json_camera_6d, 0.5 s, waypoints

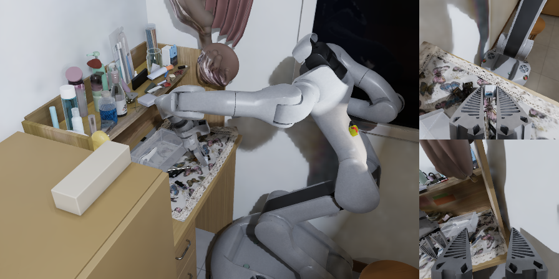R 141 -124 1804, -85 14 51, 47 -25 85, 118. L -23 95 1691, 40 69 60, 7 63 -77, 35. Camera 1090, 0 -83 -56
{"right": {"position": [0.141, -0.124, 1.804], "rotation": [-0.251, -0.957, -0.147, 0.468, -0.253, 0.847], "gripper": 0.118}, "left": {"position": [-0.023, 0.095, 1.691], "rotation": [0.915, -0.351, -0.198, 0.075, 0.630, -0.773], "gripper": 0.035}}

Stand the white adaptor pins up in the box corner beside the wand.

{"right": {"position": [0.141, -0.124, 1.804], "rotation": [-0.251, -0.957, -0.147, 0.468, -0.253, 0.847], "gripper": 0.118}, "left": {"position": [-0.066, 0.031, 1.691], "rotation": [0.958, 0.190, -0.216, -0.283, 0.753, -0.594], "gripper": 0.030}}
